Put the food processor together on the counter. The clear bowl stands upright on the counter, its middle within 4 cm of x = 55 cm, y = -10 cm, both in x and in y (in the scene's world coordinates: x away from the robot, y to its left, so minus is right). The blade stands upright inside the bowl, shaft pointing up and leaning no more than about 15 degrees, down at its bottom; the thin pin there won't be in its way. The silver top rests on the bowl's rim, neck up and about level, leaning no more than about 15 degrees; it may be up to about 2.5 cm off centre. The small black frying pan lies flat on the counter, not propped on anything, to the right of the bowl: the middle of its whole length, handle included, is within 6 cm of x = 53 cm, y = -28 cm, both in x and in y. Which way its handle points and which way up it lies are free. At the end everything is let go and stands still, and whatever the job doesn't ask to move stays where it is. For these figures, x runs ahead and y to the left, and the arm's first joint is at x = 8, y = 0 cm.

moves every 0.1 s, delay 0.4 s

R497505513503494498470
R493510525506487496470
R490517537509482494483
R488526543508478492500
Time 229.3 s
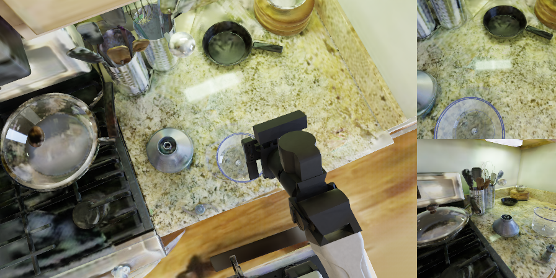C576 R528669283474569568594501534073

R486533544507476491500
R486535543507475491500
R485534542508474491500
R485533542509473491500
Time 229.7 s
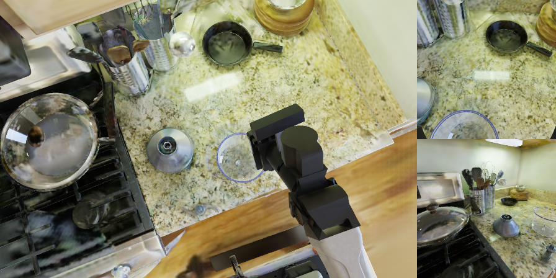C576 R527668290470563571591495542044

R485534541509473491500
R485533541509473492500
R485529542510473492500
R484524543511473493500
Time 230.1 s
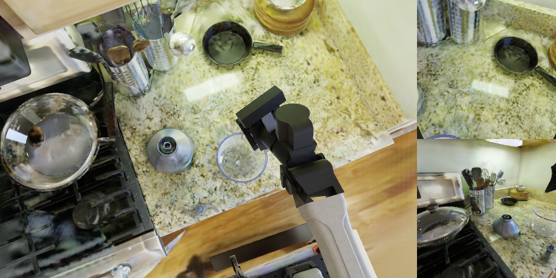C576 R523675305460559570577481561044

R484520544513473493500
R484520543513473493500
R485524542512473493500
R486526541511473493500
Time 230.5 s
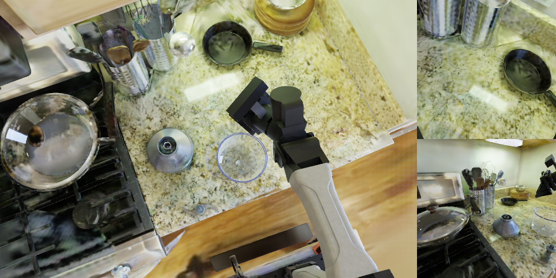C576 R519684317449558563560471575044

R490523526507480495500
R491523522506482495500
R491523519505483495500
R491524522505483496500
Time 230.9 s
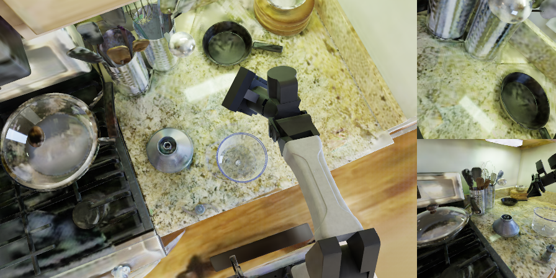C576 R515688331439554558539457581044

R495527513501487496500
R497531508498488496500
R497530506497489497500
R497529506497490497500
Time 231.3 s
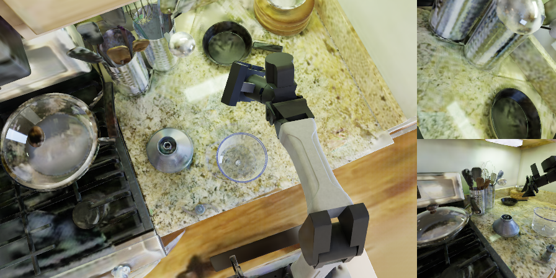C576 R512688340433551554524446581044

R499532503495491497500
R499533500494492497500
R499533500494492498500
R500533500494493498500
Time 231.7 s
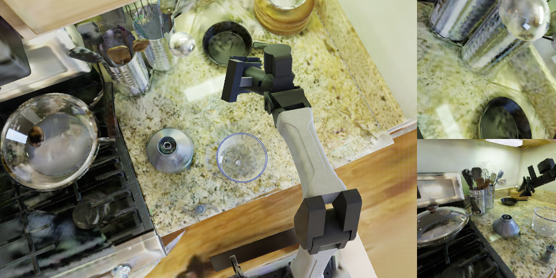C576 R511689345430549551516441579044

R500533501494493498500
R501532498493494498500
R501531495492496498500
R502529493492497499500
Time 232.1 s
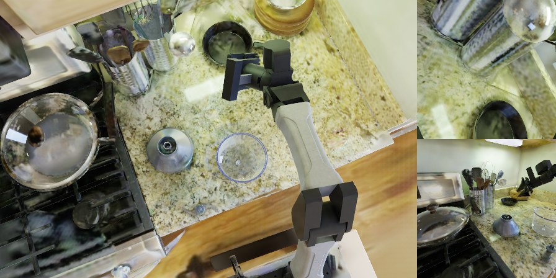C576 R510690347428550549511439578044

R501529493492497499500
R502528494492497500500
R502528494492497500500
R502526494492498500500
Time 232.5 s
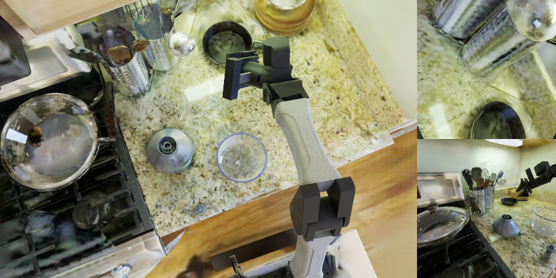C576 R510691348428550547507437578044

R502518495494499499500
R500507497
R499499499
R498496501
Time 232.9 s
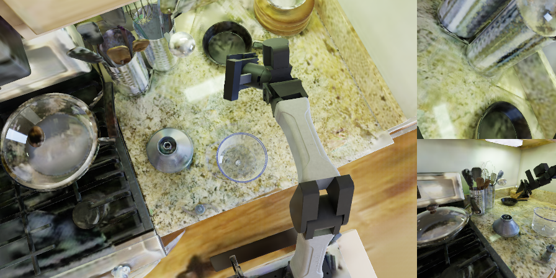C576 R510695348427552544506440580044

R499496502
R499497501
R499497501
R499498501
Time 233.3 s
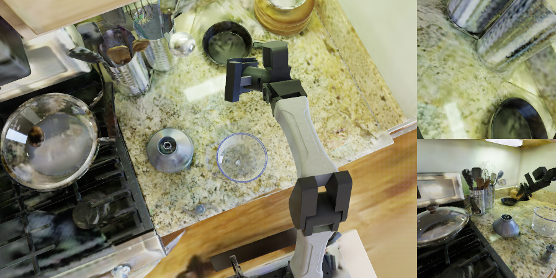C576 R511699346427554541505444583044

R499498501
R499498501
R499498501
R499498501
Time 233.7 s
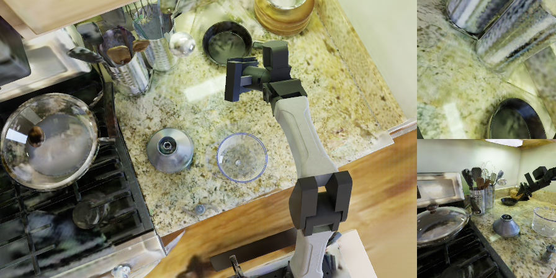C576 R511699346427554541505444582044

R499498501
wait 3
R498505508
R495512515
R493520520
R494531520
R494535518
R493533517
R493528517
R493524517
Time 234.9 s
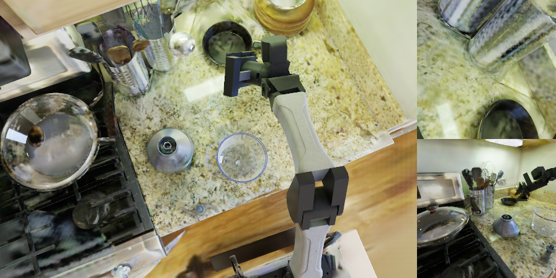C576 R510701352427553543505442581044

R494516512
R495514509
R495513508
R494514509
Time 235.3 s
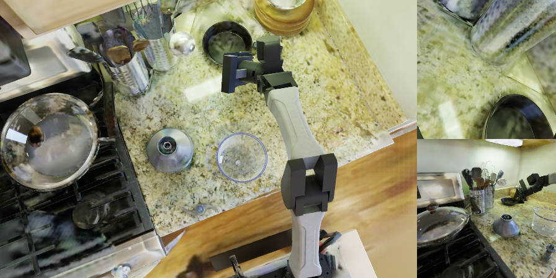C576 R509710357427554541505444582044

R494517509
R495518507
R495518506
R496515505
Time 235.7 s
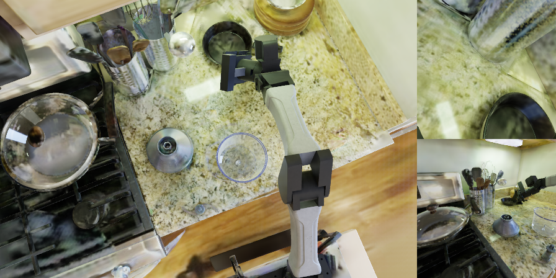C576 R509712360427554542505443582044

R495514506
R495513507
R495514506
R496513503
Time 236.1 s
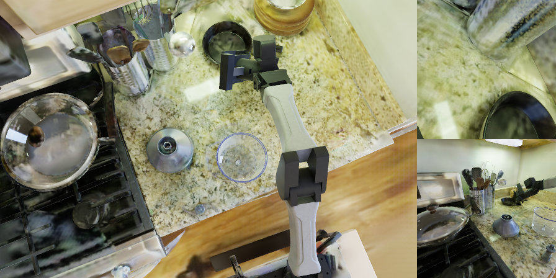C576 R508716361427554542505443582044

R496512501
R496511500
R496511500
R496511500
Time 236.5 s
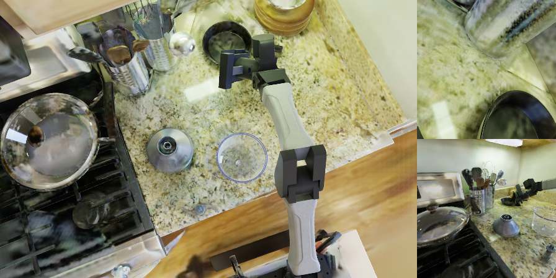C576 R508717363427553542505442581044

R497511500
R497511500
R498511499
R500511499
R500511498
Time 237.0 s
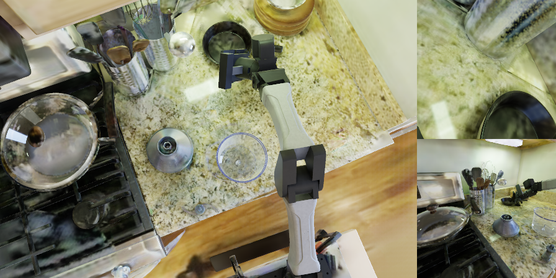C576 R507717363426553542505442581044

R501510497
R501510497
R501510497
R501510497497501500460
